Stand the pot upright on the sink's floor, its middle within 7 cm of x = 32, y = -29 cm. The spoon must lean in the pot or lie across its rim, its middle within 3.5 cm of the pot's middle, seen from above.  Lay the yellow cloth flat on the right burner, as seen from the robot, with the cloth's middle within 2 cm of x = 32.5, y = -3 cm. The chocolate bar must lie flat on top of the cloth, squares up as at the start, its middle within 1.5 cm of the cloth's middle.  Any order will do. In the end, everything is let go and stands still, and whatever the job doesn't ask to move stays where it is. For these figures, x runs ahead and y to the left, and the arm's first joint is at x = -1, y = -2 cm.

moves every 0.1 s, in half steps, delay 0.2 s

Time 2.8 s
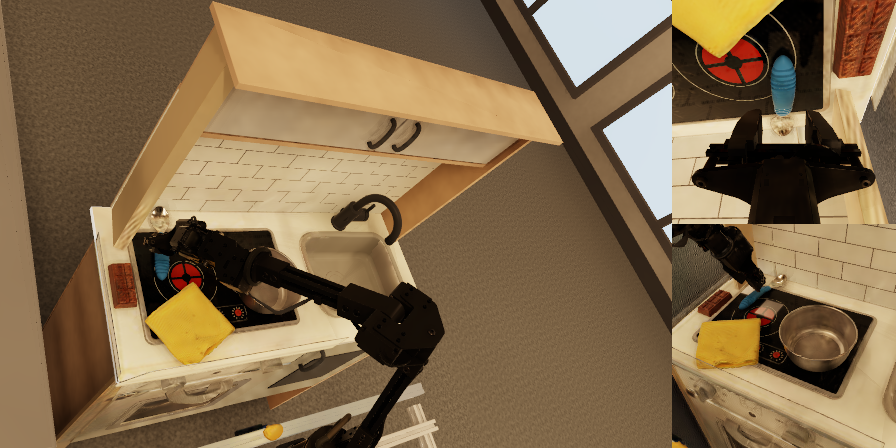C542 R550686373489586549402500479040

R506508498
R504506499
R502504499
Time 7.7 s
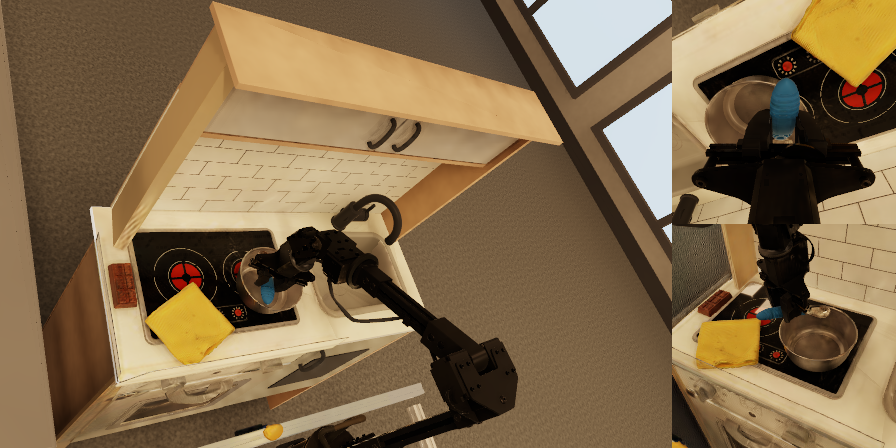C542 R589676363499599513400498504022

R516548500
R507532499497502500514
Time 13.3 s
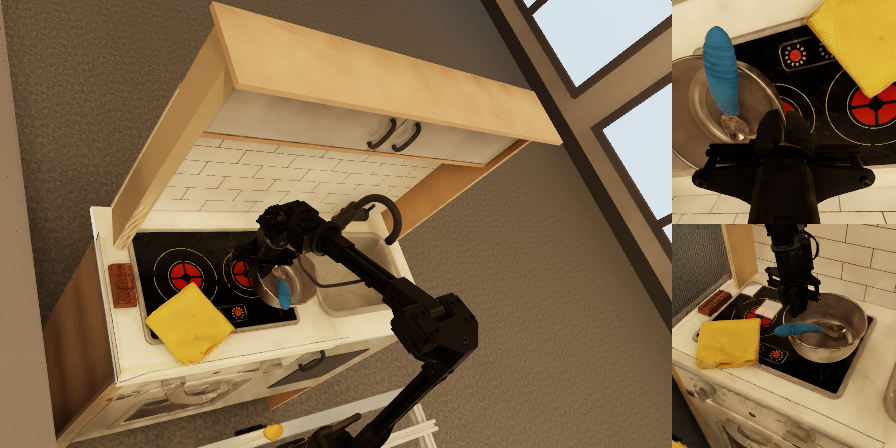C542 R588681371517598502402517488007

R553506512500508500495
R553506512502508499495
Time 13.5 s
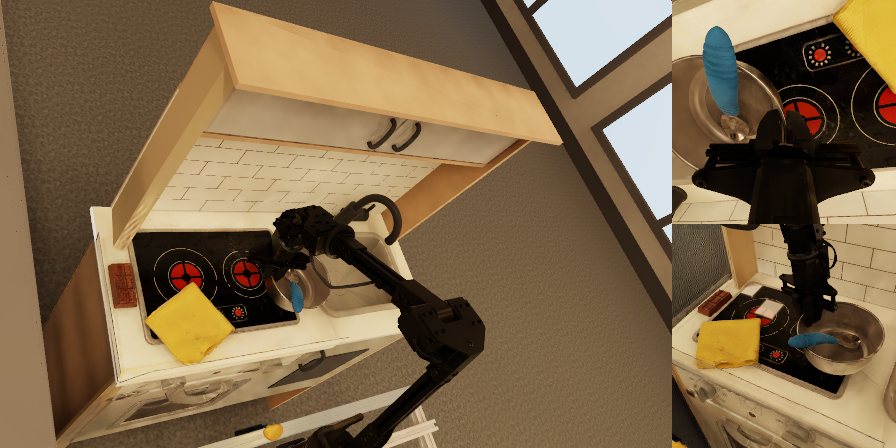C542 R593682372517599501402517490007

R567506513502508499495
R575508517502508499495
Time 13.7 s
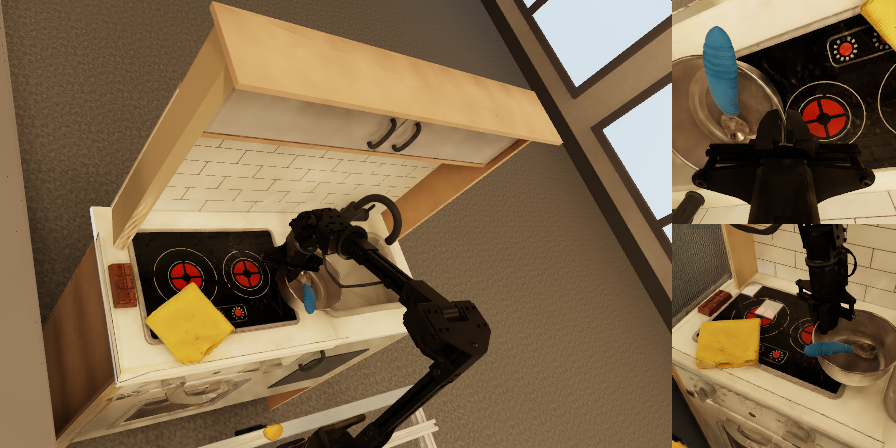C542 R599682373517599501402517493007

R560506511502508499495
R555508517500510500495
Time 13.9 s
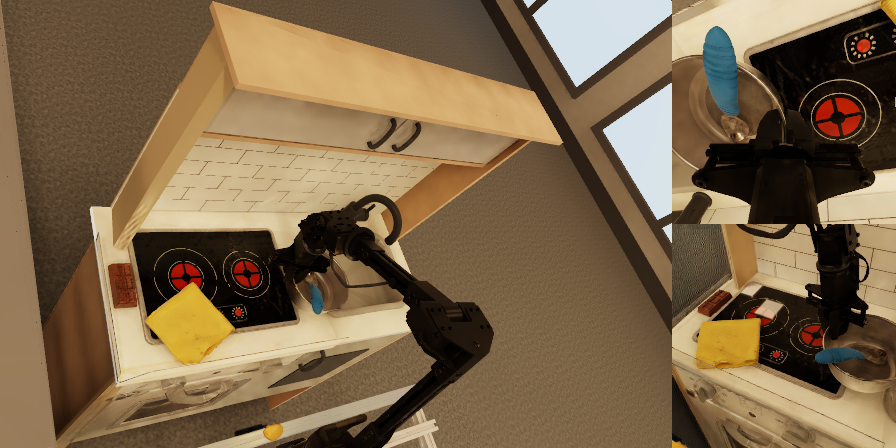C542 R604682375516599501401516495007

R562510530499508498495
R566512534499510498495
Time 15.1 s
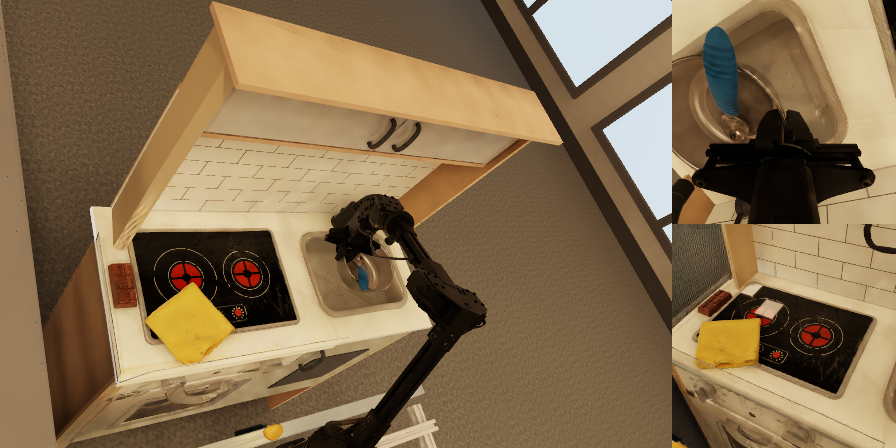C542 R631685397517598501402517509007

R515566516
R512562518500502500495
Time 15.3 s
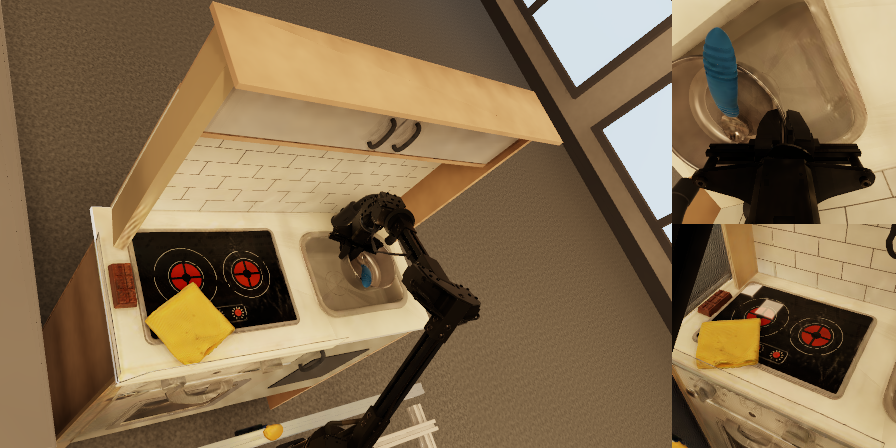C542 R634687400517598499402518510007

R509572505
R506574501
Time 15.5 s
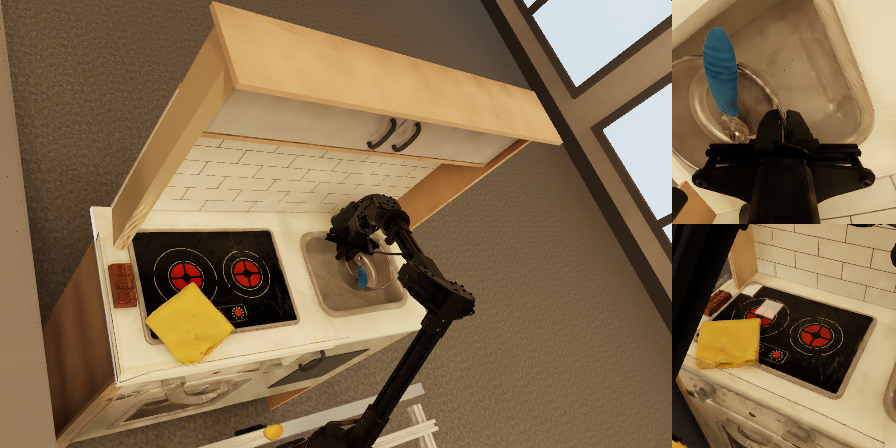C542 R635693402517598498402517510007

R504562499
R503552497
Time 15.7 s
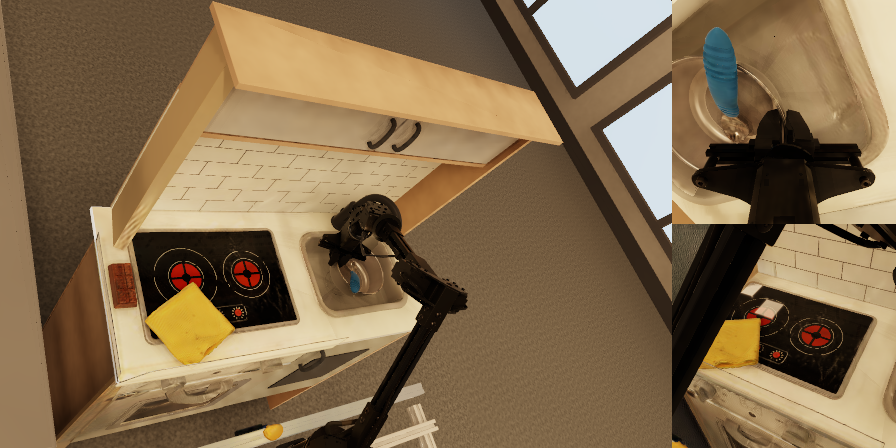C542 R636700402517599498402517510007

R503530497499502498517
R503514500499504498517
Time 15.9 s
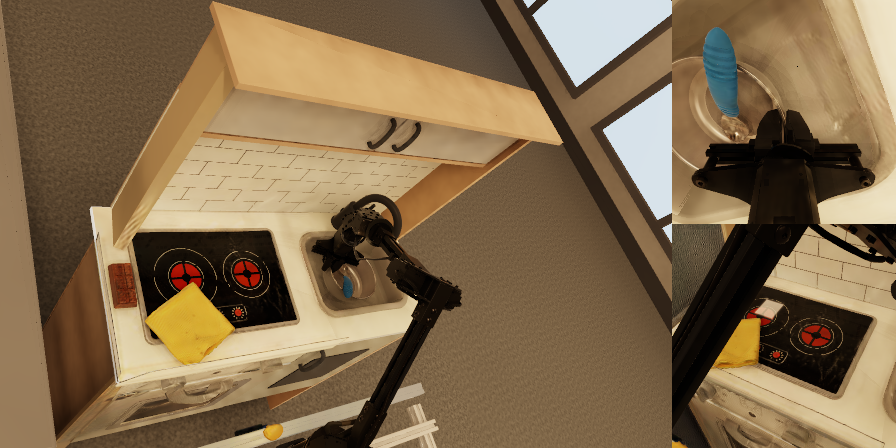C542 R635706402516599497402516509007

R503508500502502499512
R504506499
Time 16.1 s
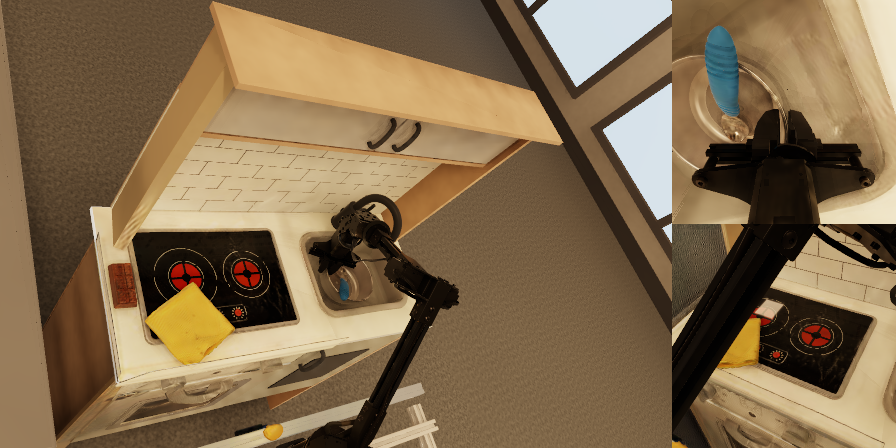C542 R635706402516599498402516510015

R505506496
R503508497
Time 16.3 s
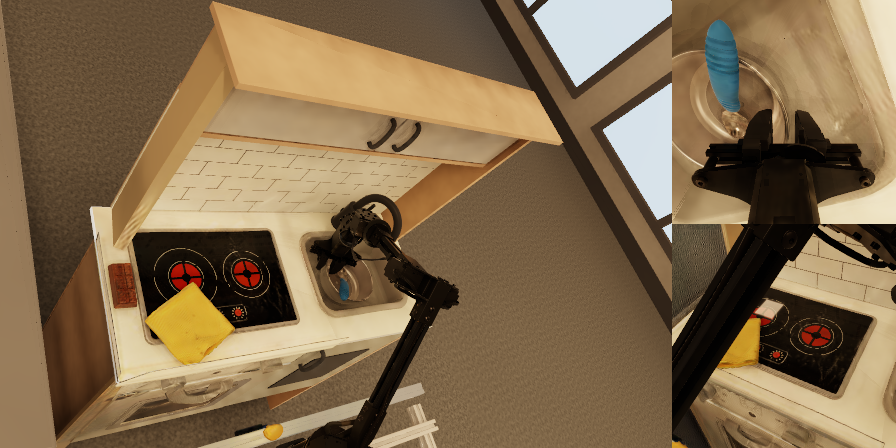C542 R635706403516599498402516510022

R503506497
R500478500
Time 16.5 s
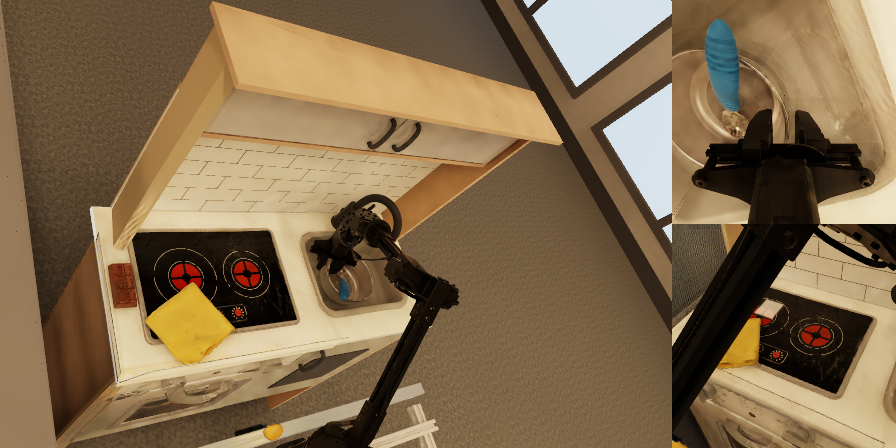C542 R636706403516599499402516510022

R493452501
R478426495
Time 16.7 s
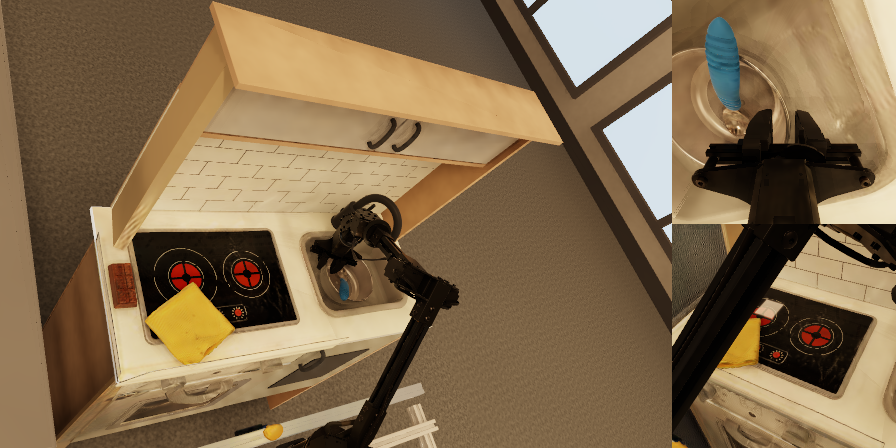C542 R636706403517599499402517511022

R465402492
R464416490
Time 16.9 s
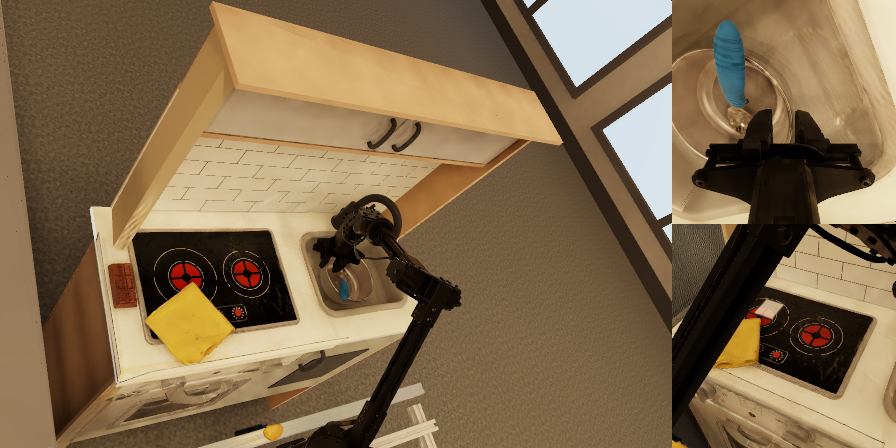C542 R636699403517598498402517512022

R463436492
R474468493
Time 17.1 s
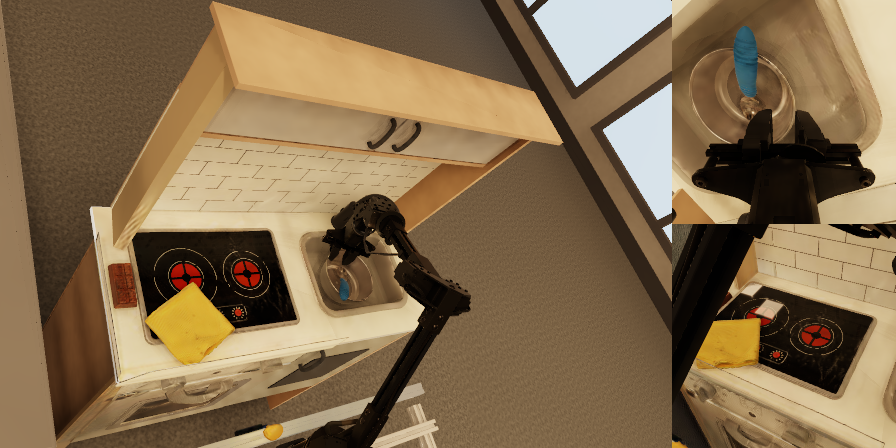C542 R634690402518598500402518512022

R486490496
R493502495
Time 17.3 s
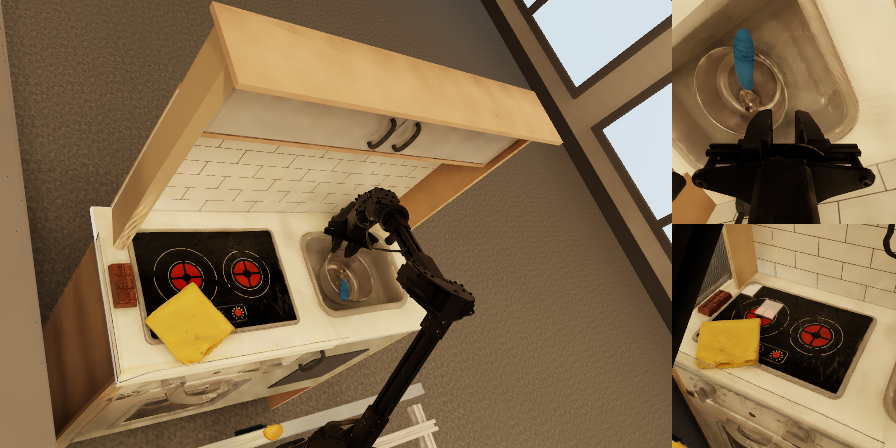C542 R631687402518598500402518512022

R493502495
R493502495
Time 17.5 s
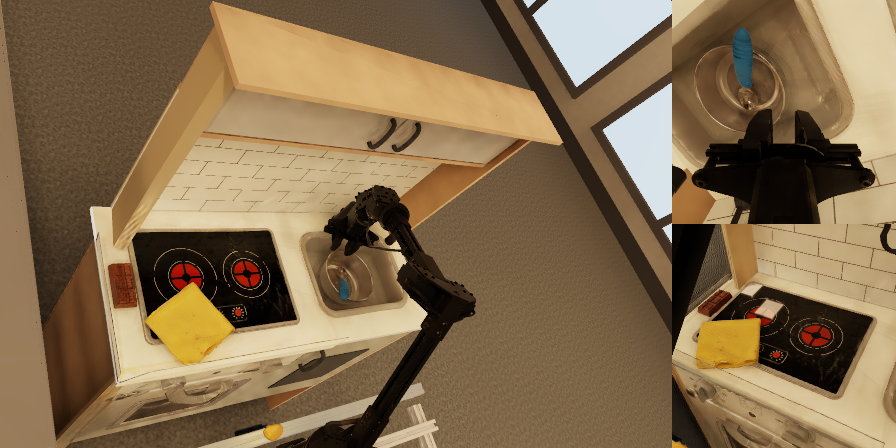C542 R631686402518598500402518511022

R495502497
R496500498
hold
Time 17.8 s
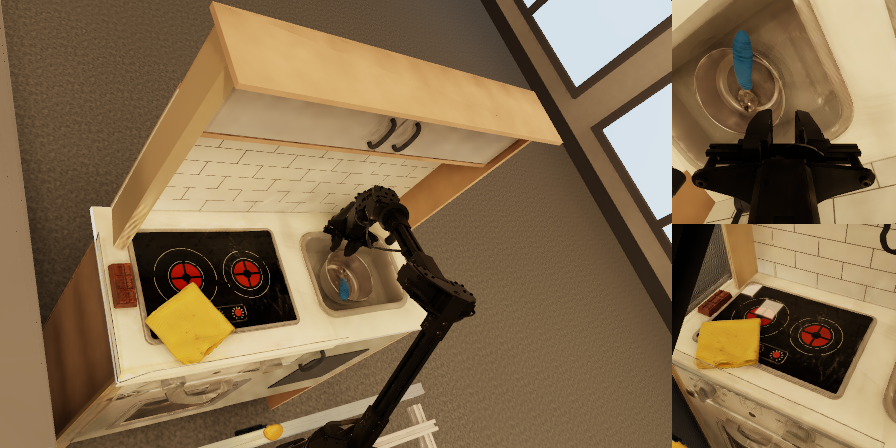C542 R631686401518598500402518511022

hold
hold
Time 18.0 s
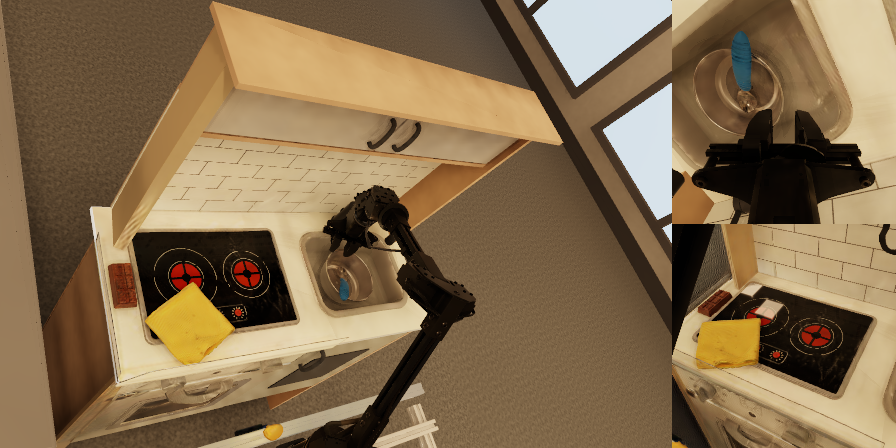C542 R630686401518598499402518511022

hold
R480500491498498501500
R459502481500494503500
R442500472501490504500
R430498474503488503500
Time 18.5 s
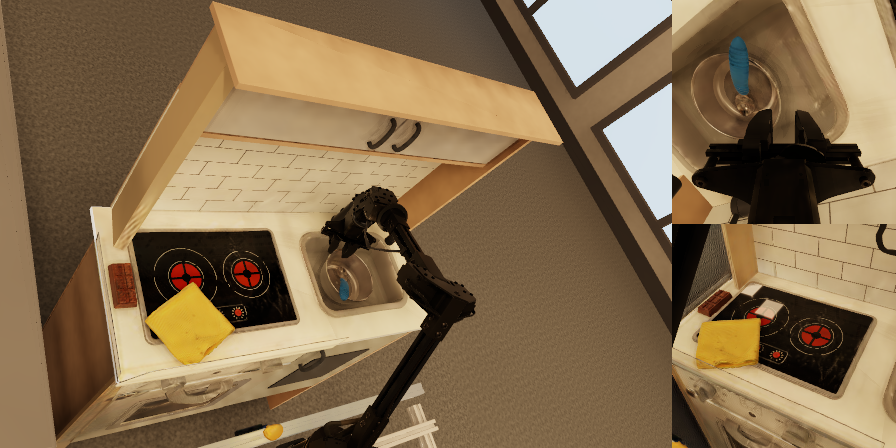C542 R629687399517598498402517511022

R433498474503490503500
R433500474503488503505
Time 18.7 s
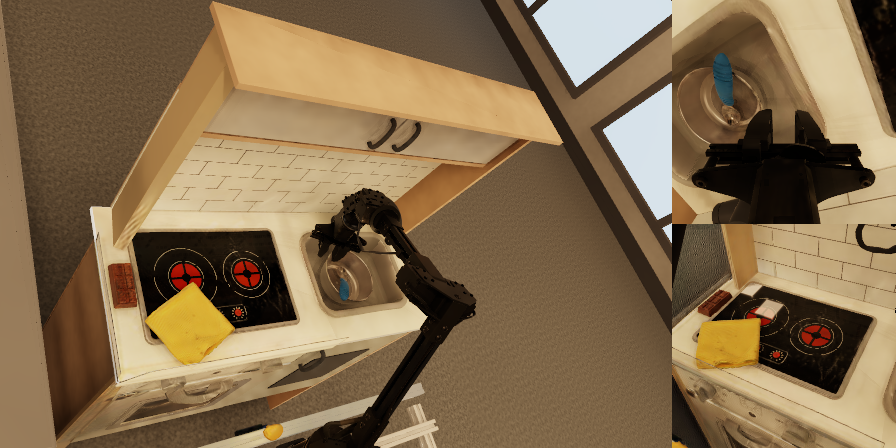C542 R623687396516599497402516508022

R431500471503486503505
R431500471504488505500
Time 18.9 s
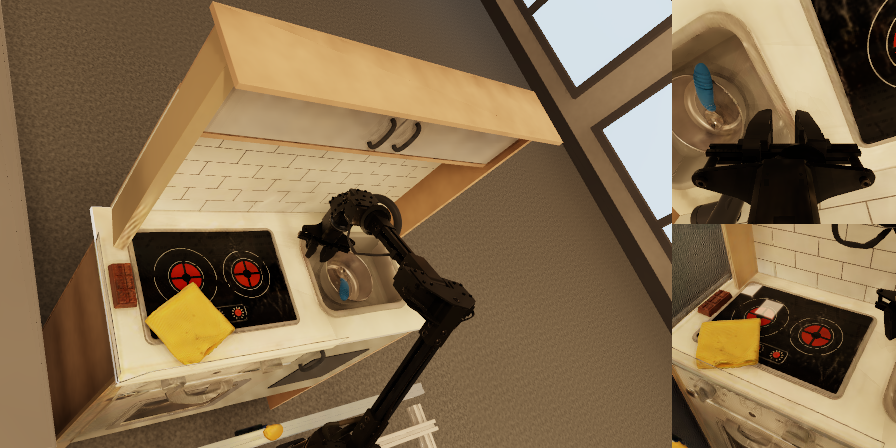C542 R616687393515599498401515505023

R453500483503492503500
R453500483503490503500
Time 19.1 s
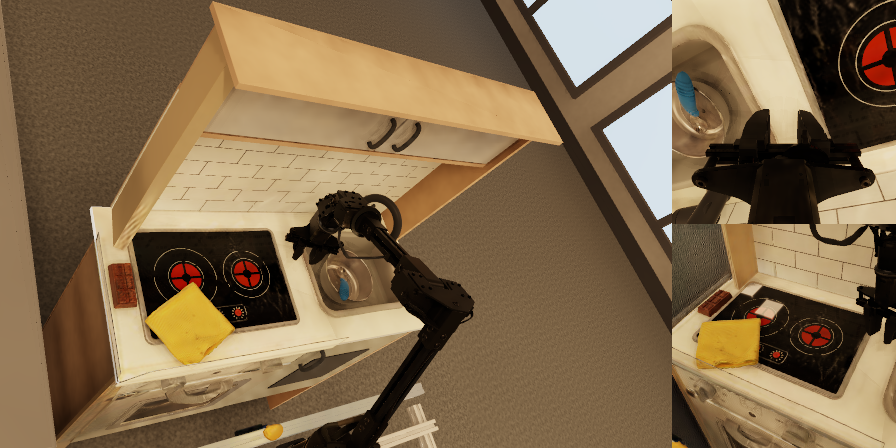C542 R609687390514599498401514501026

R441500478503490503500
R433502471503490503500
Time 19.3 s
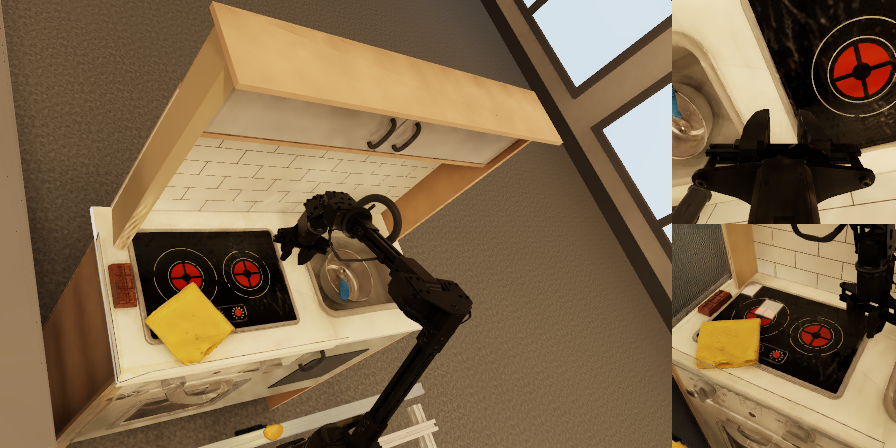C542 R604687388513599499401513498026

R452502482503490503500
R452500482503490503500
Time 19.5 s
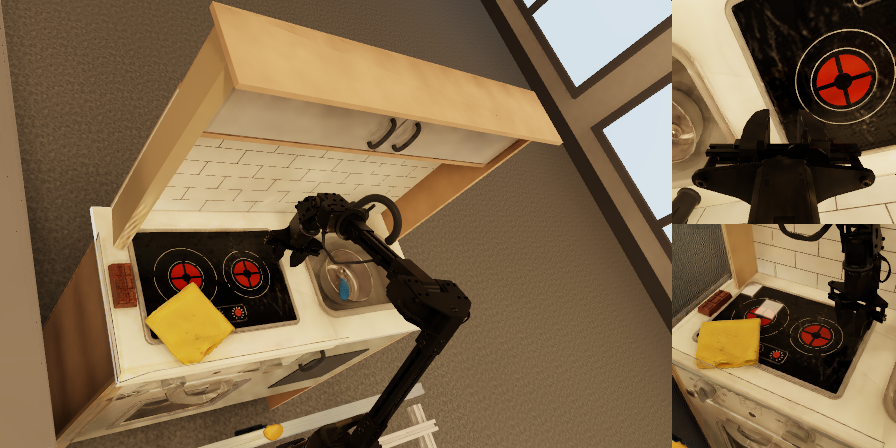C542 R599688385512599499401512496026

R443502477503490503500
R436502472501490504500
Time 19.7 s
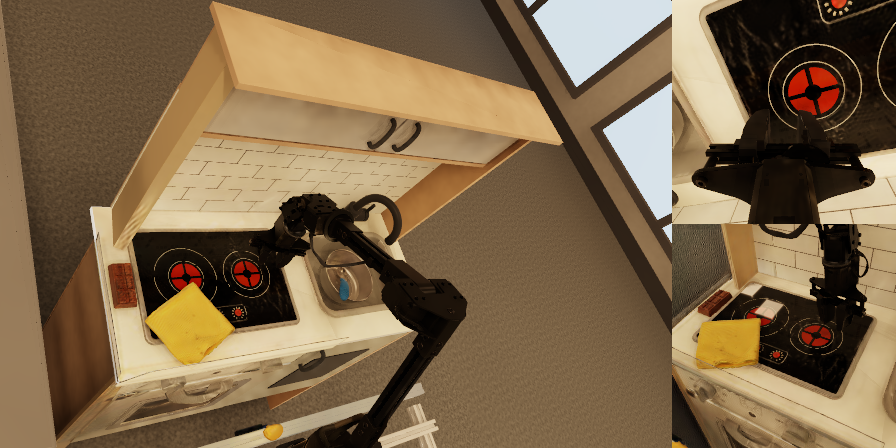C542 R593688382511599500401511492026

R451500480501490504500
R452500482503490503505
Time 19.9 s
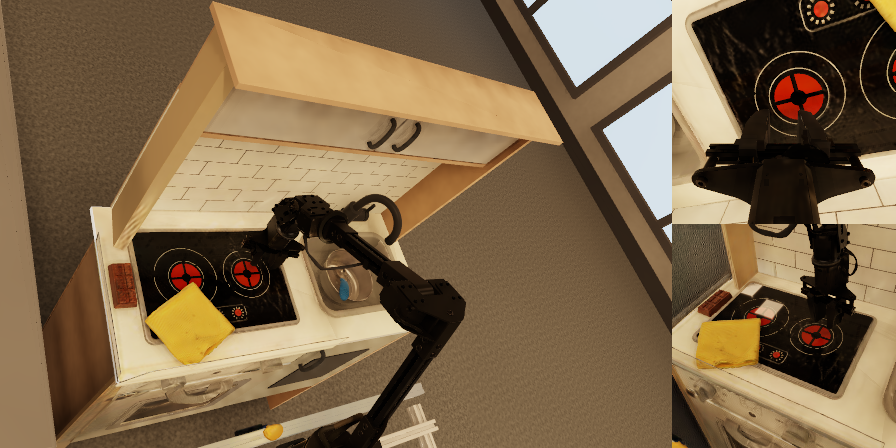C542 R589688380510599500401510491026

R443502477503492503505
R436504472501490504500
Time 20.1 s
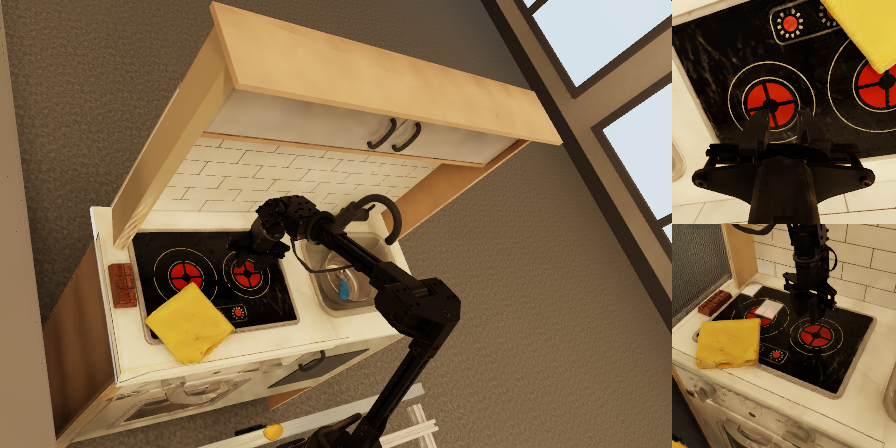C542 R584688377509600500401509487027

R451502480503490503500
R453504479503490503500
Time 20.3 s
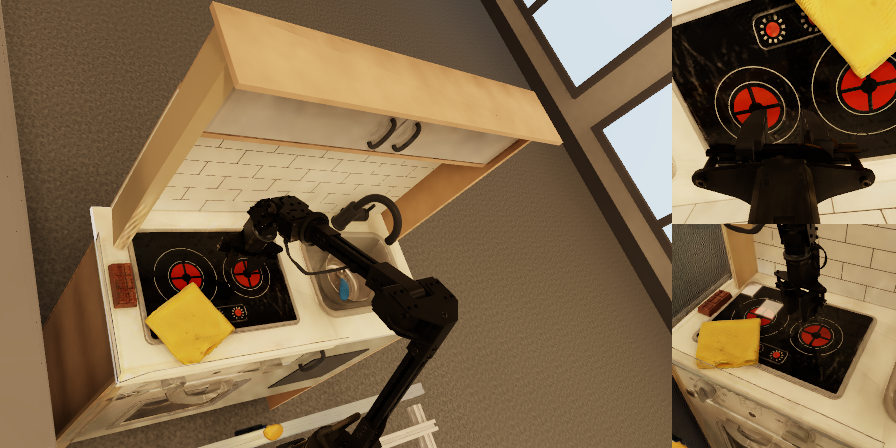C542 R579688375508600500401508486030

R442504475501490504500
R436504472501490504500
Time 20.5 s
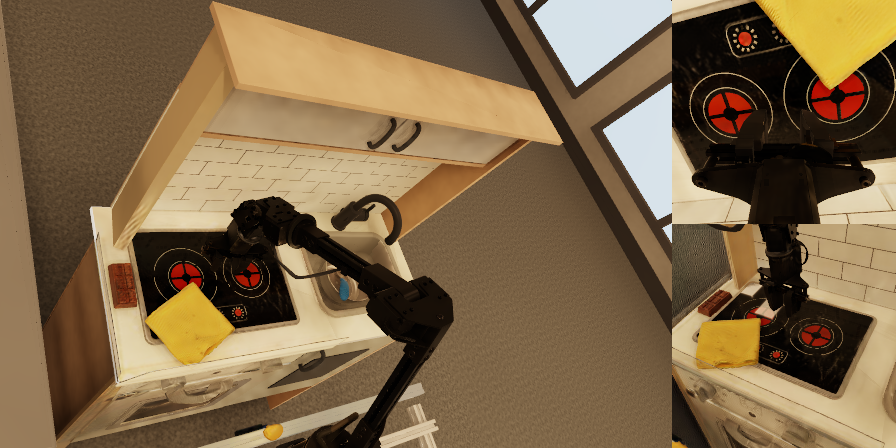C542 R573688372507600501402507482030

R453502479503490503500
R452504482501492504500
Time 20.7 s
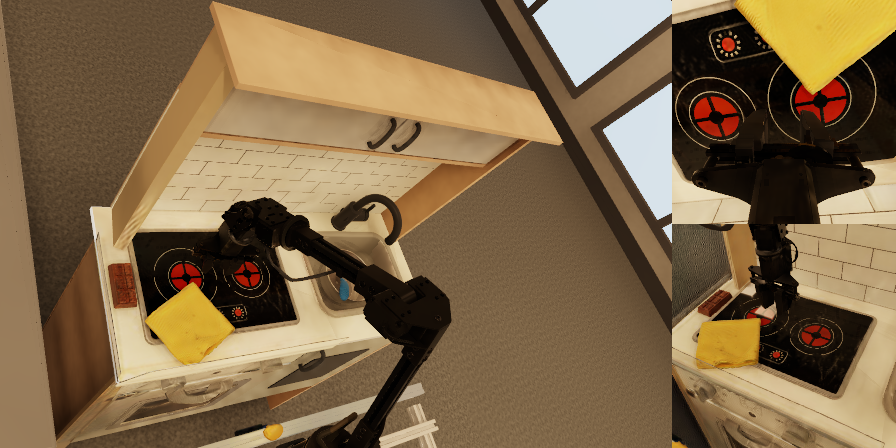C542 R567688369506600501402506479030

R438504478501492504500
R433506474501490504500
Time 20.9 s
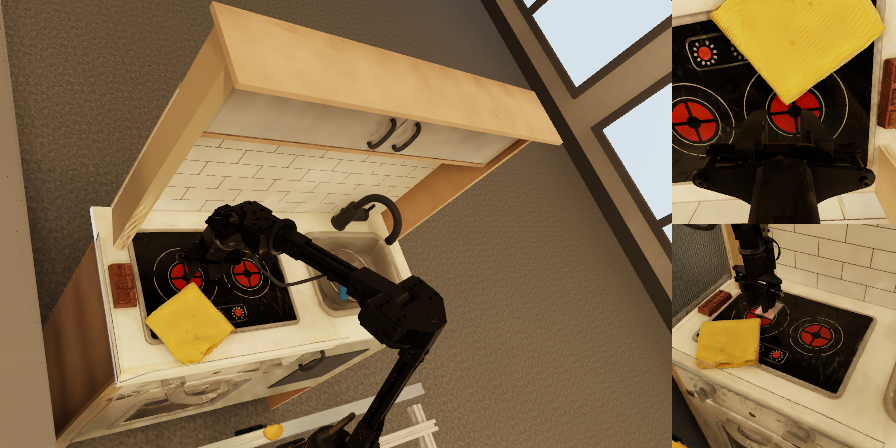C542 R564688366505600501403505476030

R451506478500490503500
R457506481500492503506
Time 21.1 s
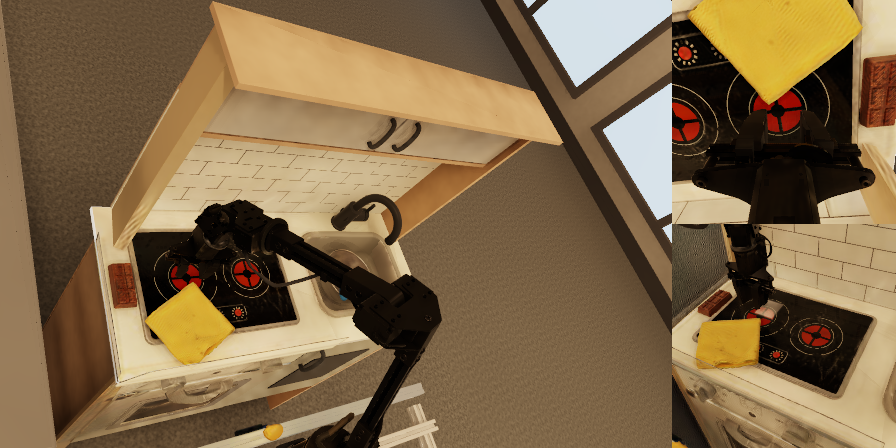C542 R559688365504600501403504475030

R453504483500494503506
R456504484500492503500
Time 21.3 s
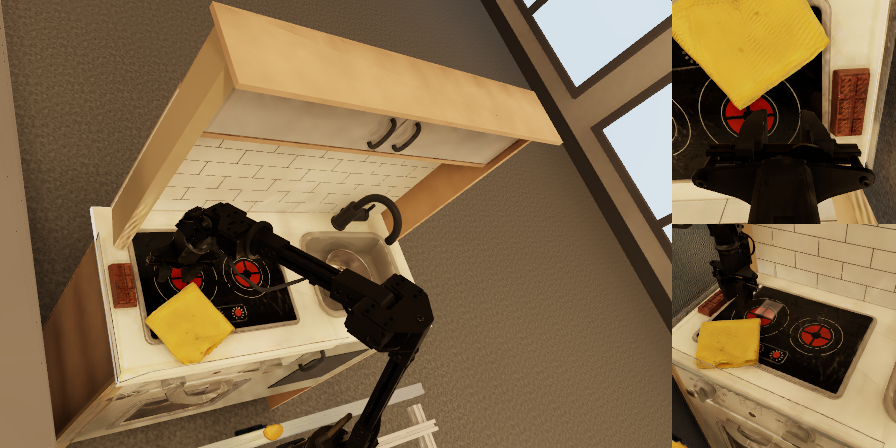C542 R553688362502600502404503471032

R462506482498492501500
R469506484
